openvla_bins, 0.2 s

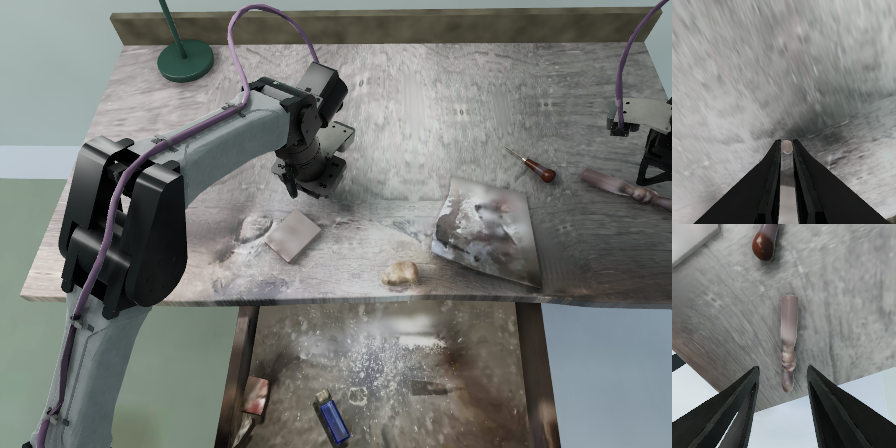R 477 -87 706, -3 47 88, 49 -76 42, 47. L -30 -60 788, 15 33 93, 86 42 -29, 11. Camera 672, -5 -50 -86

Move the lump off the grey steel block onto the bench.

128 128 128 128 128 128 136 128 130 132 128 128 128 21
